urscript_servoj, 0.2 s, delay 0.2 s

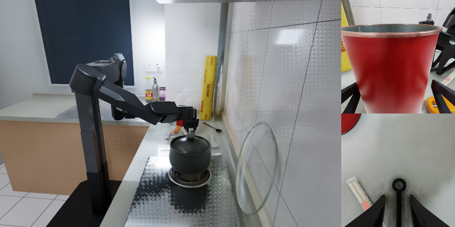R joints -59 -11 68 -34 -41 39 56, 506 161 13, 5 34 -94, 99 -12 1, 35. L joints -8 -18 12 92 18 -26 2, 421 304 60, 97 -26 -2, -26 -97 0, 100. Camera 516 -1138 614, -11 93 -34, 99 11 0
servoj([-1.0293, -0.1922, 1.1841, -0.5951, -0.7197, 0.6751, 0.9744]) # right
rq_move(165) # right
servoj([-0.1461, -0.3162, 0.2094, 1.6088, 0.3190, -0.4537, 0.0289]) # left
rq_move(1) # left

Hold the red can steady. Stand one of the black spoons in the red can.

servoj([-1.0293, -0.1922, 1.1841, -0.5951, -0.7197, 0.6706, 0.9744]) # right
servoj([-0.1263, -0.3169, 0.2098, 1.6085, 0.3205, -0.4508, 0.0272]) # left
rq_move(2) # left
